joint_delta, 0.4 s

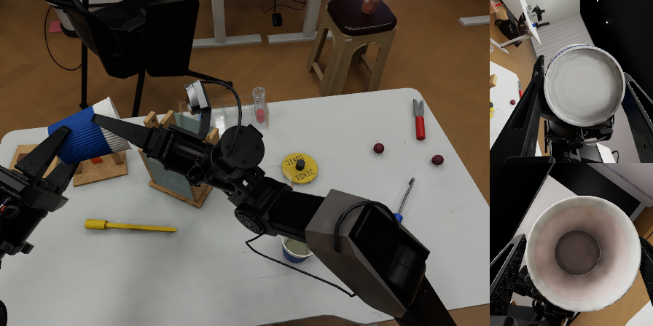R joints 46 136 -101 -58 24 71, 387 150 341, 33 86 38, 56 15 -82, 87. L joints -3 91 -37 -69 -36 -82, 368 200 336, 76 -62 21, -33 -9 94, 60. Camera 74 13 688, 54 -9 -84, -16 -99 0

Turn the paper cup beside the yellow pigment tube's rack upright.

R501501500502499499491 L500500500500500500498
